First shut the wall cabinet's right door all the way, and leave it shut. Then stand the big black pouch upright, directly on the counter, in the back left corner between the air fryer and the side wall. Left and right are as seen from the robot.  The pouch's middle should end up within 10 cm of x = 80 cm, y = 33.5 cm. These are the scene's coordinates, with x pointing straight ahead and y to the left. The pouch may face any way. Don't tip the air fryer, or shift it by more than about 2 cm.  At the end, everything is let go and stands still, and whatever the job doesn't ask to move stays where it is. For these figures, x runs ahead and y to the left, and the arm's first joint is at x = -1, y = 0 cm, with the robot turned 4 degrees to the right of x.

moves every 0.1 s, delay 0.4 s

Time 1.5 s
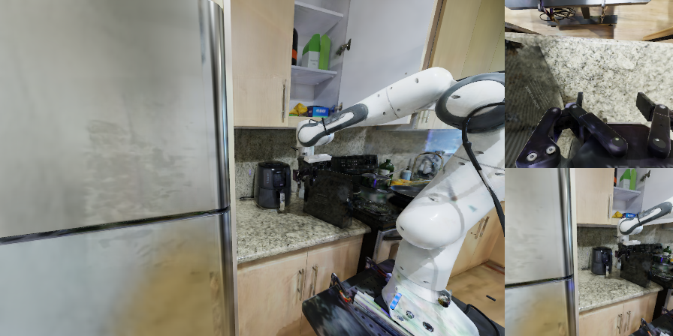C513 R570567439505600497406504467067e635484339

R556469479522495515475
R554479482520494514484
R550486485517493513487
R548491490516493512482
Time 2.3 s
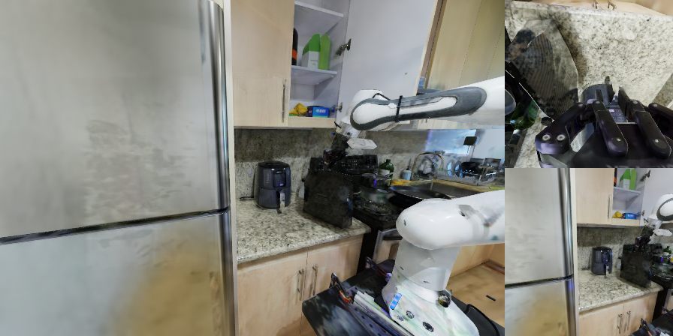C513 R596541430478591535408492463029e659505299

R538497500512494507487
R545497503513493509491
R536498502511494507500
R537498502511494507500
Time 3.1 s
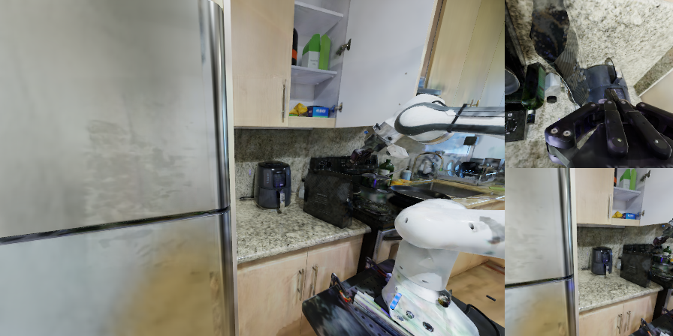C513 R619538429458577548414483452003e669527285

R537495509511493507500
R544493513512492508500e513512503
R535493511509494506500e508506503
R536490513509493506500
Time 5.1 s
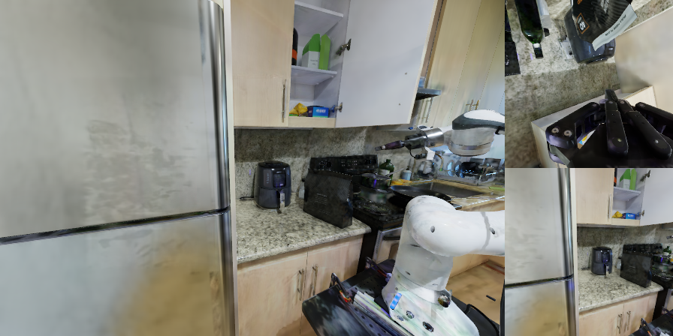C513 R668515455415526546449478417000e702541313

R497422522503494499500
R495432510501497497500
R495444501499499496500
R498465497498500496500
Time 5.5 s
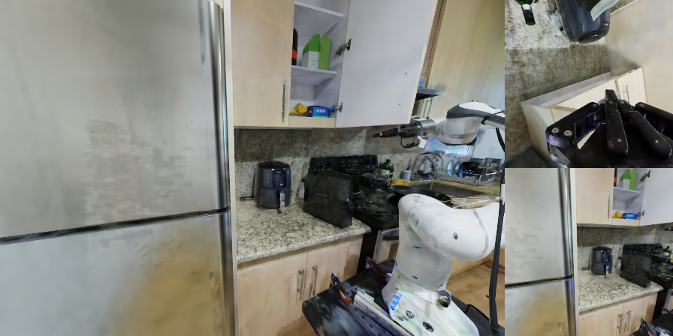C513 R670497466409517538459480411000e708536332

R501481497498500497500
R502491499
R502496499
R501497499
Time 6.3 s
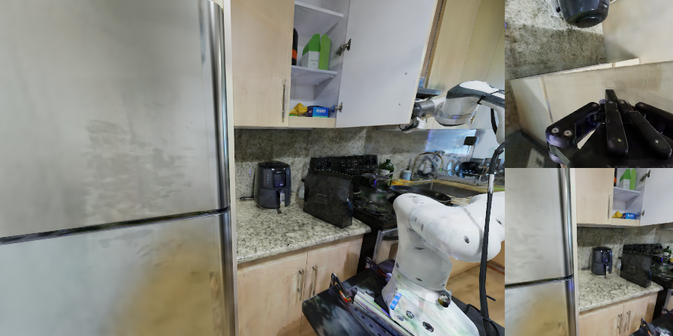C513 R669478468409518537460483410000e706527342

R499500503
R500501502
hold
hold
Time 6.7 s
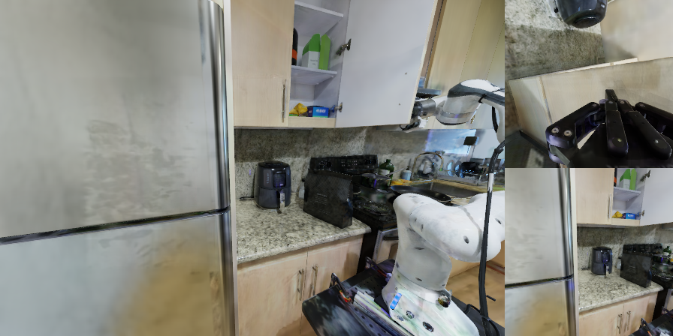C513 R669477468409519536461482410000e705526343

hold
hold
hold
R487500495500501498500
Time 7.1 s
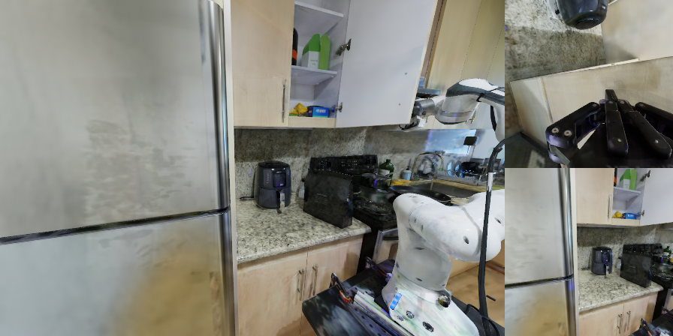C513 R669477468409520536460482410000e704525343

R474500491499503495500
R460500489499505492500
R452501489498509489500
R456504493497510489500
R449506495496511487500
R447507499496513486500
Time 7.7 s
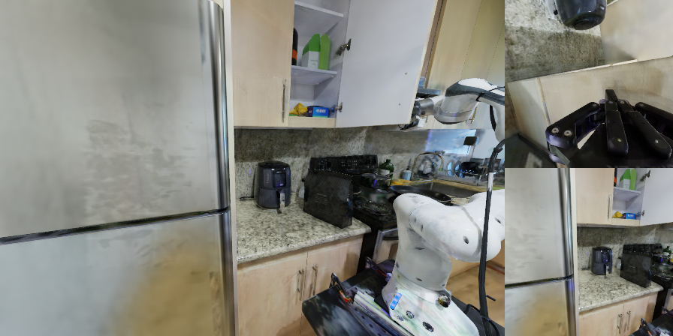C513 R665477467409521535461482410000e703523341

R453508502497514486500
R454509506497515486500
R456509509497516485500
R461509510497516487500
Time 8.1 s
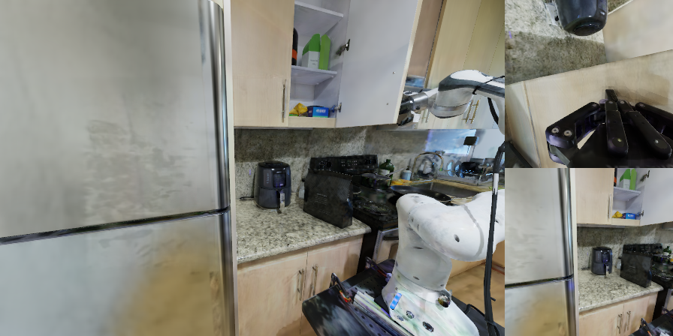C513 R652476464414531540454484413000e699518335

R461509514497517487500
R461508518498517487500
R465507519498516488500
R465507523498517488500
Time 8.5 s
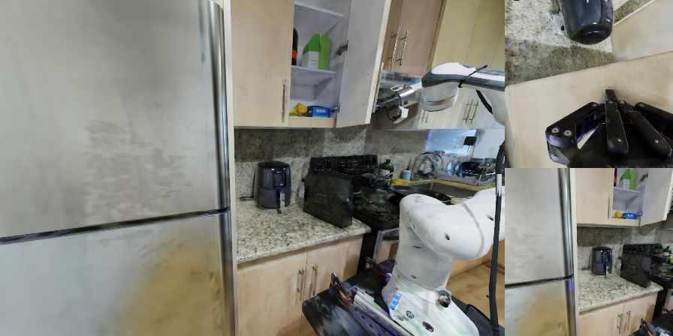C513 R637476465422542547443486419000e691510330

R465506527498518488500
R469505527499518489500
R469504530500518490500
R470503534500519490500
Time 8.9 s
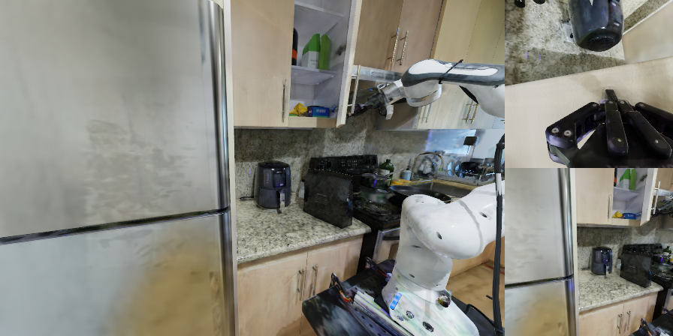C513 R625477470433551554433488427000e683502329

R474501533500518491500
R476499537500518491500
R478497540501518491500
R482495539501518492500
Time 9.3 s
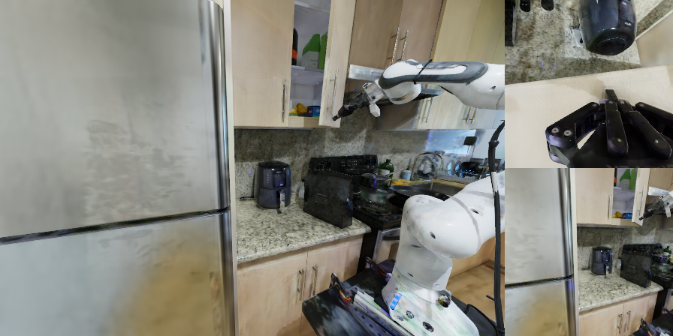C513 R614478477445558560423491437000e672494332

R486494538502516493500
R490493534502514494500
R493492530503512495500
R496491525503511495500
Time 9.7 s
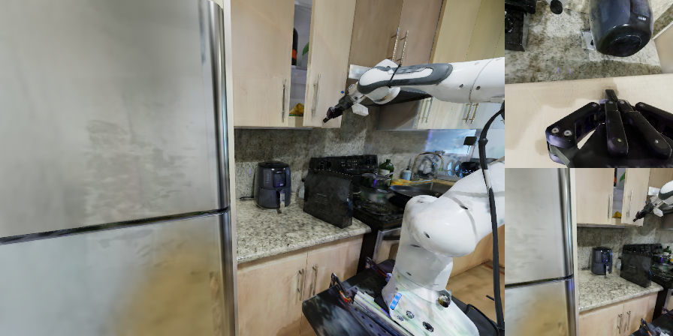C513 R606480486458563565414495449000e661488337

R499490517504508496500
R500490514504507496500
R501490512504506497500
R501490511504506497500
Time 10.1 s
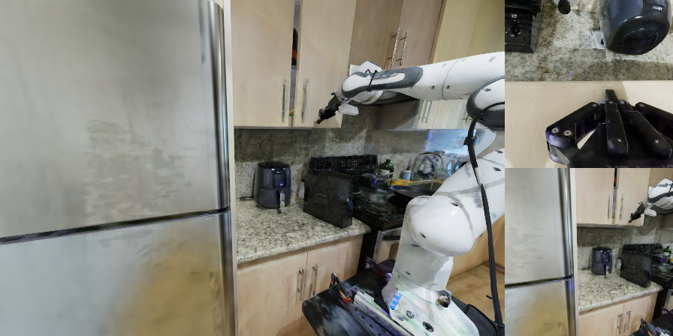C513 R601481495467566567409497458000e652485343

R501491511504506497500
R500491511504506497500
R500491511504506497500
R501491509504506497500
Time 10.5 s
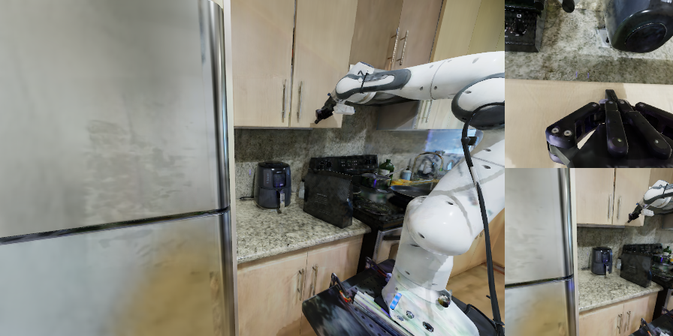C513 R600481498471567569407498462000e649484346

R501491509504505497500
R501491509505504497500
R501491509505503497500
R501491509505503497500
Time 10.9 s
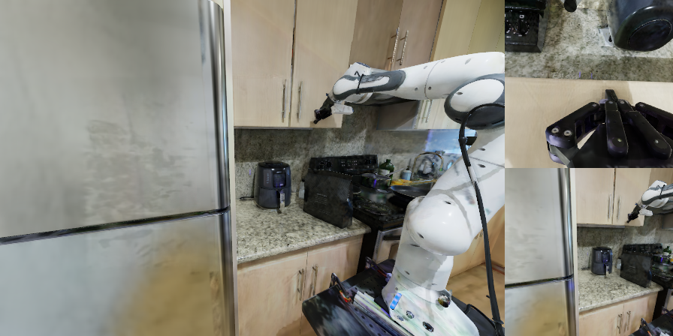C513 R600481500473567569406499465000e647483347

R501491509505503497500
R501491509505503497500
R501491509505503497500
R501491509505503497500
R504499500505502496500
R508507492505501495500
R514521478504498493514
R519534463504496492500
R522541449504493491514
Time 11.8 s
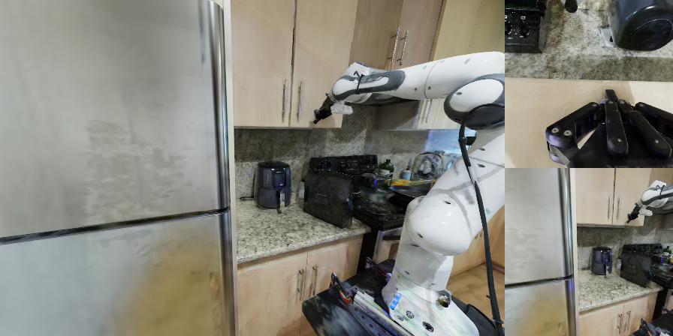C513 R600481500474567569406499466000e647484347

R523543439505491490500
R522545434506490490515
R521546433506489490513
R520547434506488490522
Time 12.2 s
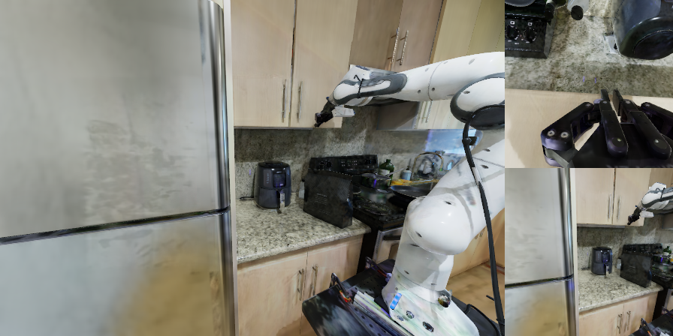C513 R604489496478570568406504465014e650485342

R519547435507488490513
R519547437507489490525
R518547437507489490515
R517548438508489489519
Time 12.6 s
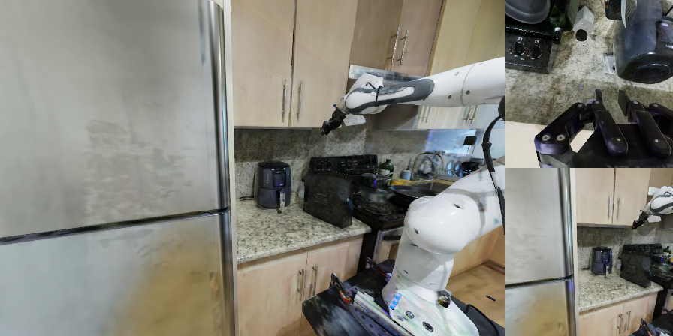C513 R611503481478572565410511458030e660490328

R517548439508489489511
R517549439508489489500
R517550440508490489500
R514543448507491490500e510560444
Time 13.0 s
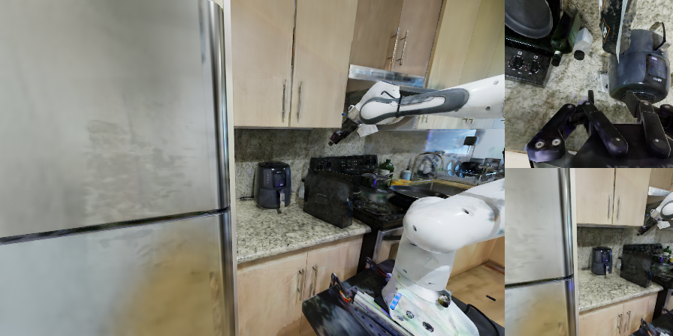C513 R618517466478574563415517450058e668499314

R511535456507492491500
R507522470506494493500
R504512481506496494500
R502505489505497495500
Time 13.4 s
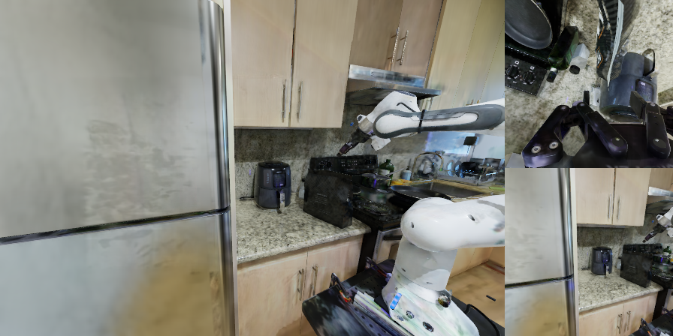C513 R623531452478575563420524444062e672511301

R501503494505498495500
R501502496505498495500
R502502496505498495500
R501501496504498496500
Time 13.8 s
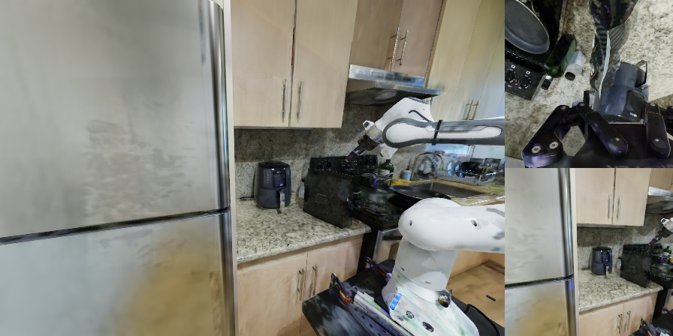C513 R624536445478574563423526442062e673519294

R500500497504499498500
R500499499503500499500
hold
R499499502
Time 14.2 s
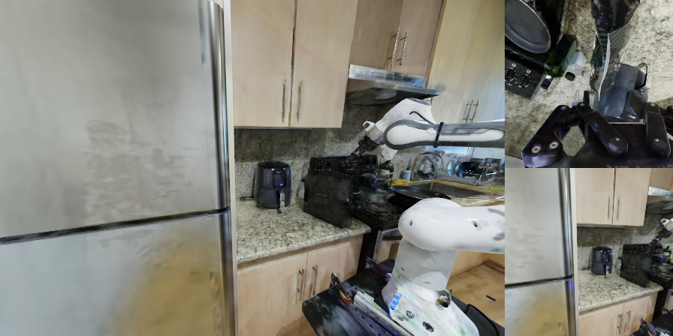C513 R625537445479574564425529441062e674521293

R499499502
R499499502
R499499502
hold
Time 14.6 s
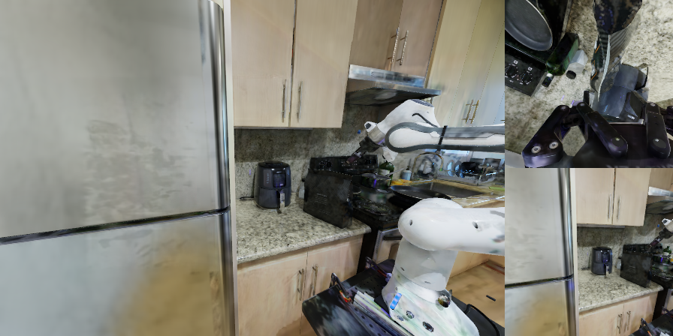C513 R625537444479572566425532442062e674523291

hold
hold
hold
hold
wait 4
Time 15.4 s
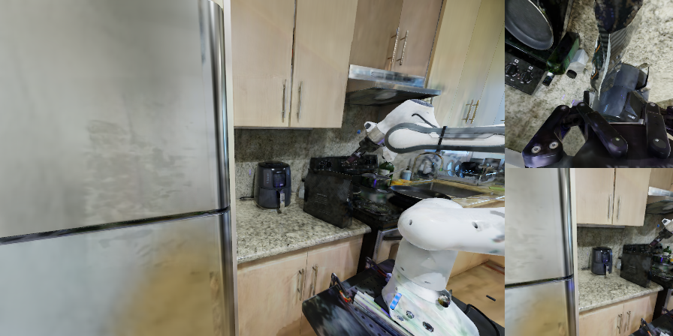C513 R625537444480572566425532442062e674522291

hold
hold
hold
hold
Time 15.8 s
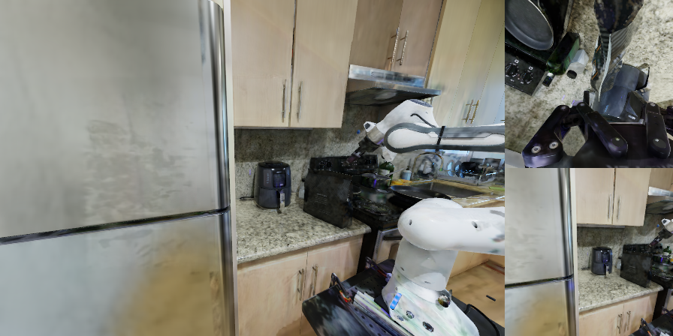C513 R625537445480572566425532442062e673522291

R495510510
R491519521
R488524528499499500500
R488532534
R488535537
R489533534
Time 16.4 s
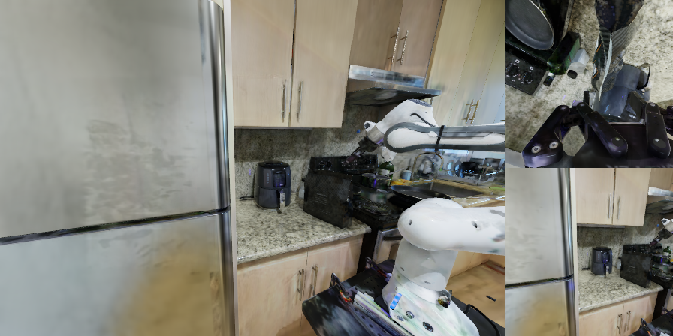C513 R624537446480572566425532443062e673519293

R488535534500498500500
R487535534
R489530528
R490529526
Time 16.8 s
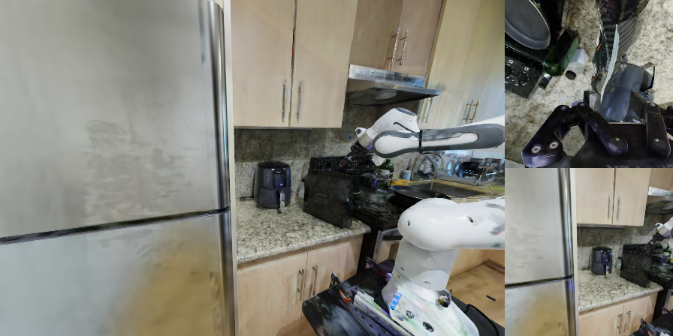C513 R621545455480573565425531442062e670509300

R491527525
R492524523
R493522521
R495514515501499499460
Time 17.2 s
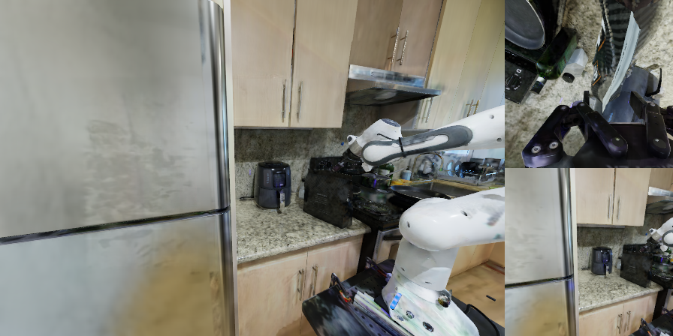C513 R618554464479573565425531441062e667500311

R497506510501499499460
R499501506501499500460e507500508
R499498503501499500460
R500499501501499500463
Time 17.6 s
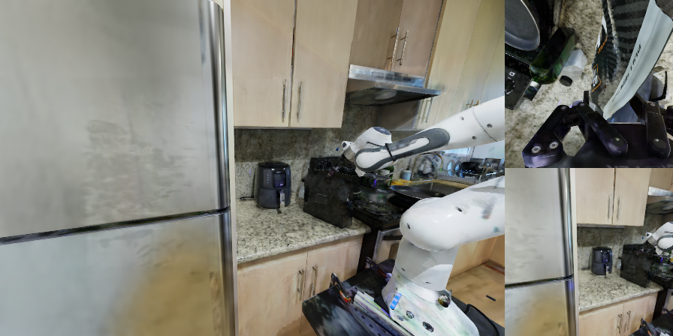C513 R616561469479573565425531441058e664494319

R500499500501499501473
R501498500501499501483
R501498500501499501484
R501498499501500501485
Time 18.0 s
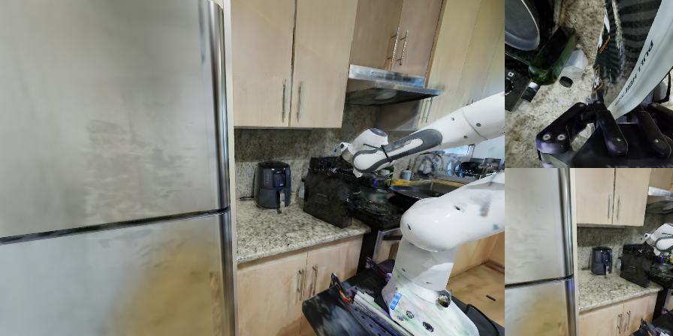C513 R615562471480573565426531441016e663493322

R501498499500500501485
R500498499
R500498499
R500498499
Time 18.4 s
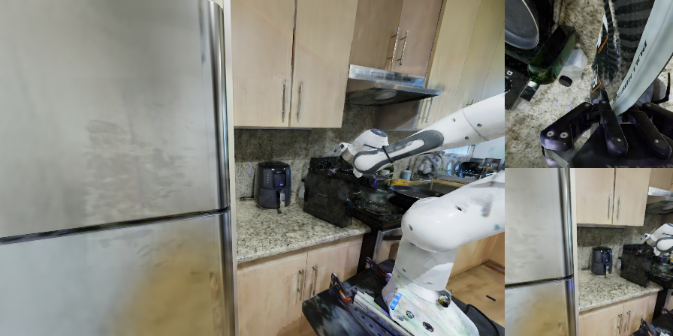C513 R615562471479573565426532440015e664493322

R500498499
R500489499
R500480499
R500469499
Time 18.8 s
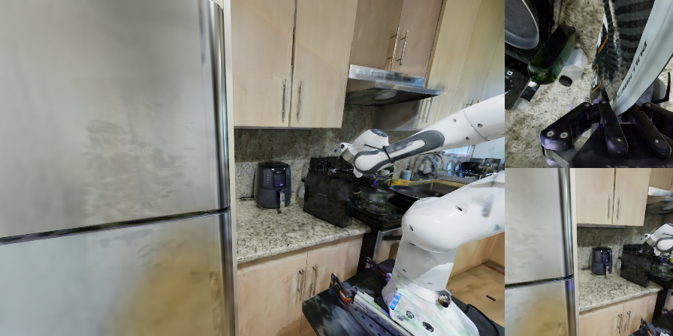C513 R616562471479573565426531441015e665493322

R499458499
R497459501
R495460502504499502490
R494463504505499502490
R493465505506499502490
R493466506506499502490
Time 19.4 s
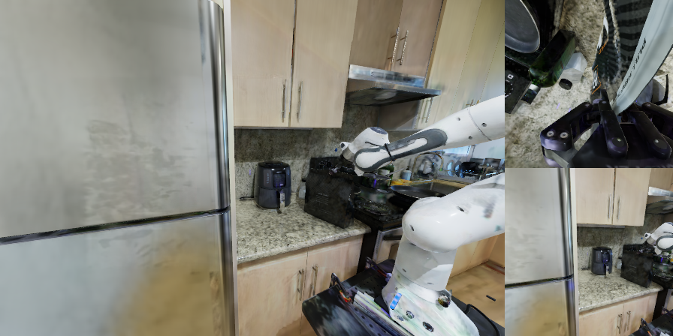C513 R617561470480576562426530440015e666494321

R493466506506499502490
R494469505505499501490
R496477504504499501490
R498488501
